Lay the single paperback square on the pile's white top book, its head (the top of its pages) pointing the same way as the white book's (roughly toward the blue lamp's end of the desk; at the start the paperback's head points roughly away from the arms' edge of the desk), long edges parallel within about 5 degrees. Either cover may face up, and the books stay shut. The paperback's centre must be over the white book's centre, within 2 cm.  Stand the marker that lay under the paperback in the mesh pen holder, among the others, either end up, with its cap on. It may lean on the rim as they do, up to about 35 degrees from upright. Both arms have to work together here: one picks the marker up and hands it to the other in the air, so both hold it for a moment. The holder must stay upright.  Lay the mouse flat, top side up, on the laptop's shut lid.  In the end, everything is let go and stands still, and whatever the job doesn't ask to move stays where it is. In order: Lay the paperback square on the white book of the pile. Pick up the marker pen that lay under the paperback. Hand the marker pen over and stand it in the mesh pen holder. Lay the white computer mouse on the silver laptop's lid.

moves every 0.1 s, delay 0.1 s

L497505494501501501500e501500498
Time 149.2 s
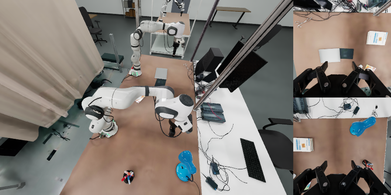C554 R546679306501600494474494404088e429624329 L588673547498600497477496403087e477620585

L489519478505504503500e506502493
L476539455512509506500e511504485
L461557435518513507500e516507476
L445568425523516507500e516510468
L428573424527521504500e513512461
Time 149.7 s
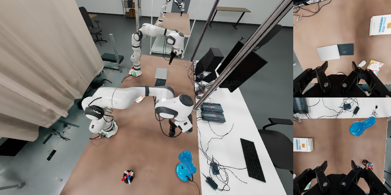C554 R546679306501600494474494404088e429624329 L571696523489597521458515410087e481623575

L413574425529525499500e507515454
L399573429529529494500e500518450
L390569440526533489500e491520447
L383564449522537485500e483523447
L379558461517540482500e473524450
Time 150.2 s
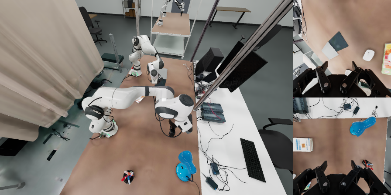C554 R546679306501600494474494404088e429624329 L516733487526574562425556465087e479632551

L377551472511541481500e466526453
L378545482504541483500e461526460
L383538493499539487500e459524469
L392531502496536490500e459522477
L404526509494532493500e462520482
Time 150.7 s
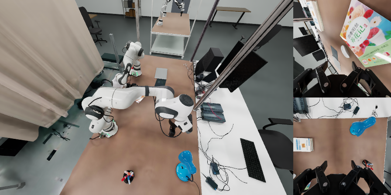C554 R546679306501600494474494404088e429624329 L452756479580555525440577523087e460644532

L421521513493526496500e468517488
L443514513495519499500e478512493
L470507507497510500500e489506497
L492502501499503500500e498502498
L502500498
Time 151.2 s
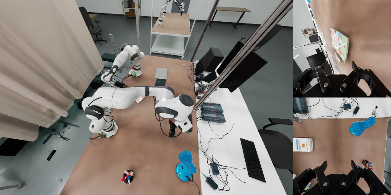C554 R546679306501600494474494404088e429624329 L426763484585552496452581533087e448650527

L502500499
hold
hold
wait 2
L504512501500500500460
L509524503500500500460
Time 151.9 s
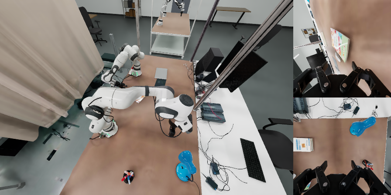C554 R546679306501600494474494404088e429624329 L426763484585552496452581533086e448652526

L512533502500500501460
L511531499499500501466
L513522495499500500476
L516518495500500500485
L518515495500500500495
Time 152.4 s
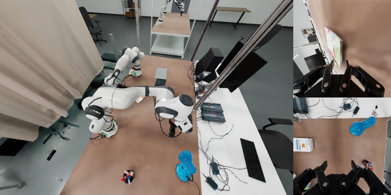C554 R546679306501600494474494404088e429624329 L433777484585552496452581533042e450657523

L518510495
L513505496
L510503497
L509502497
L510502498
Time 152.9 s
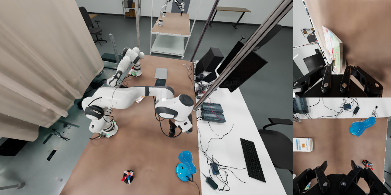C554 R546679306501600494474494404088e429624329 L440781482585552496452581533042e453658522

L508501498
L507502498
L508502498
L509502498
L507502499
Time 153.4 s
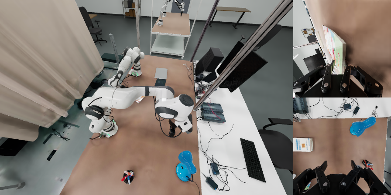C554 R546679306501600494474494404088e429624329 L443781481585552496452581533042e455657522

L503502499
L501502500
L500502500
L500502500
L500502500
L500502500
L500502500
L500502500
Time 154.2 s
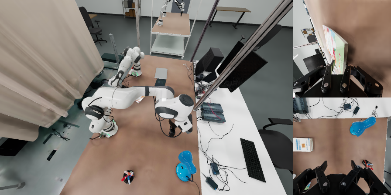C554 R546679306501600494474494404088e429624329 L444781481585552496452581533042e455656522

L500502500
L500502500
L500502500
L500502500
L500502500
L500491500497500496460
L500481500494500491460
L502468498493501487460
L502464495493500487470
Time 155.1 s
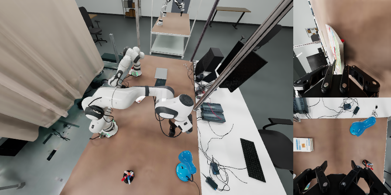C554 R546679306501600494474494404088e429624329 L444775481590543492460587528020e452656523

L507464493493499488479
L509468494493499488483
L505481497496500492486
L501491499499500497487
L500495499500500499488
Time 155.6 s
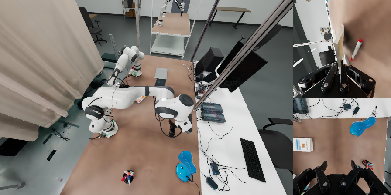C554 R546679306501600494474494404088e429624329 L447764479595529489474594521012e447654525

L501494499499499499488
L501494500
L500494500
L500495500
L500497500
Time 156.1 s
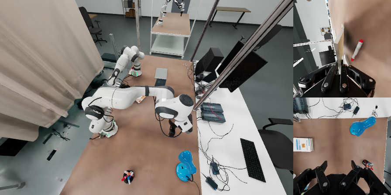C554 R546679306501600494474494404088e429624329 L447763479595528489474595520012e447654525

hold
hold
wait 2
L505488493502500502490
L511477486503500504490
L517471481504500506490
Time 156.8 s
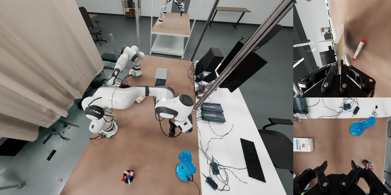C554 R546679306501600494474494404088e429624329 L450757475594531491471593522012e450649528

L520474483505500507490
L519480486506501507490
L520479486506501508490
L523478486506501508490
L524479487506500508490
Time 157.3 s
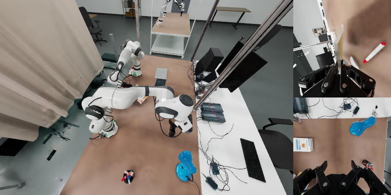C554 R546679306501600494474494404088e429624329 L459746468590543494461587531012e458639537

L525482487506500508490
L524482487506501508490
L526482487506505508490
L527483488506508508490
L528485489506510508490
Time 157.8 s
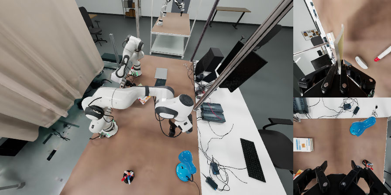C554 R546679306501600494474494404088e429624329 L473736461583555495452576543012e463630550

L528485489507511507490
L528485488506512506490
L529486489506511506490
L530487490506511505490
L530488489506511505490
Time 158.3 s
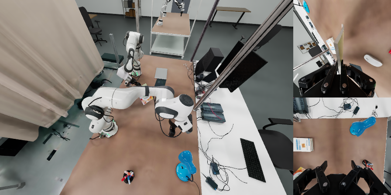C554 R546679306501600494474494404088e429624329 L488728455575565488454565561012e462623564

L530489489504512504490
L531488490504512503490
L532489490503512502490
L532491490503511502490
L532491490502512502490
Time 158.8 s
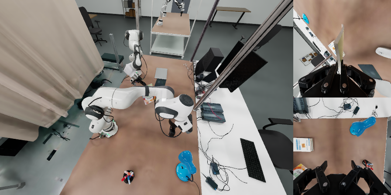C554 R546679306501600494474494404088e429624329 L505722451568570478465557574012e461620571

L533490490502512501490
L532491490500512501490
L533493490500511501490
L533493490499512501490
L534493491498512500490
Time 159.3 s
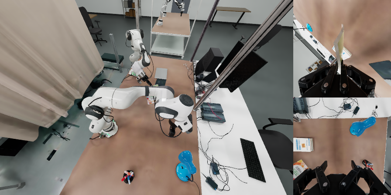C554 R546679306501600494474494404088e429624329 L522718447562571467480555581012e465620572

L533495490497512500490
L534497490498512500490
L534497489497512501490
L534496490496512501490
L534497491495512501490
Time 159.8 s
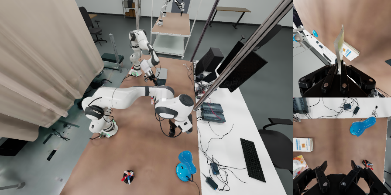C554 R546679306501600494474494404088e429624329 L540716443554569452497558581012e474622571

L533498492495512501490
L534499491495513502490
L534500492494513502490
L534502492493512502490
L533503492493512502490
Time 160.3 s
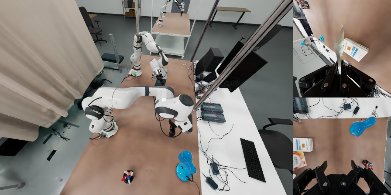C554 R546679306501600494474494404088e429624329 L558716441541565436513565575012e491628572

L532503492493512503490
L534503494493512504490
L535506495492508504490
L533507493491504504490
L527510491491502502490
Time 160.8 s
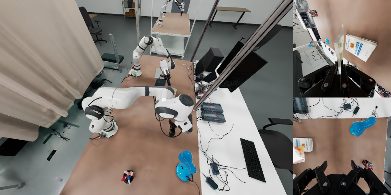C554 R546679306501600494474494404088e429624329 L576721440528559425520573565012e516644580

L528506493491501502490
L533511498490500502490
L531516499490501503490
L526519498490501503490
L525519499491500503490
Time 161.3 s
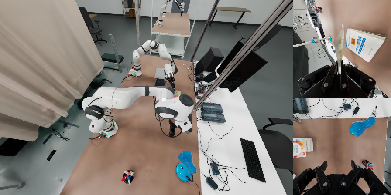C554 R546679306501600494474494404088e429624329 L591729438525550417517582554012e530663583

L520520501492500502490
L512517500493501501490
L509512500494501501490
L506504501496500501490
L504502501497499500490e502509501
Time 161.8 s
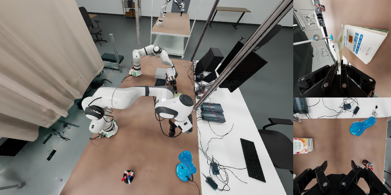C554 R546679306501600494474494404088e429624329 L597740440523543413515587547012e538682587

L502503500497500500490
L504505500496500500490
L503506501496500501490e502510501
L501504502497500501490e500500498
L501498499
